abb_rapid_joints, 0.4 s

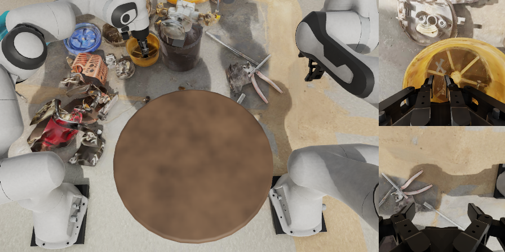R joints 0 -41 0 -153 0 113 45, 333 -416 329, 1 0 -100, -100 -2 -1, 85. L joints 12 66 -52 -77 45 112 164, 633 135 47, -17 -3 -99, 94 30 -17, 18. Camera -206 -15 1093, 41 -3 -91, -5 -100 1
T_ROB_R: MoveAbsJ [0.4,-40.9,0.3,-152.9,-0.2,112.6,44.7], vmax, fine, tool0;
T_ROB_R: g_MoveTo 85.0;
T_ROB_L: MoveAbsJ [12.2,65.8,-51.8,-77.0,45.0,111.8,164.1], vmax, fine, tool0;
T_ROB_L: g_MoveTo 17.8;

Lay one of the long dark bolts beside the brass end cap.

T_ROB_L: MoveAbsJ [13.6,69.9,-55.9,-75.2,49.2,110.3,163.4], vmax, fine, tool0;
T_ROB_L: g_MoveTo 18.2;
